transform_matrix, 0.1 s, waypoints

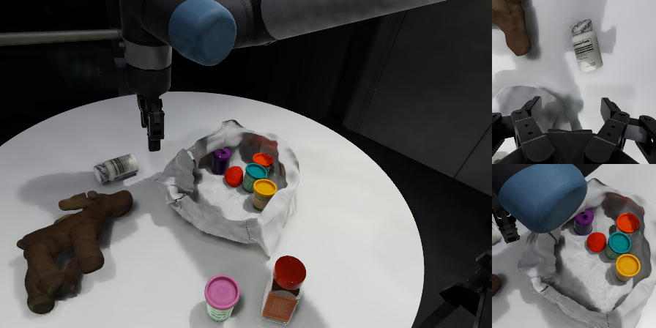R 813 170 125, 12 -3 -99, 93 -33 12, 72. Camera 342 420 438, 52 -63 -58, -70 -70 13
matrix: 0.334 0.935 0.118 0.813 0.942 -0.334 -0.027 0.170 0.014 0.120 -0.993 0.125; gripper: 0.072

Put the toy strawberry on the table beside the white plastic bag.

matrix: 0.678 0.733 0.060 0.767 0.735 -0.677 -0.030 0.110 0.019 0.064 -0.998 0.140; gripper: 0.064
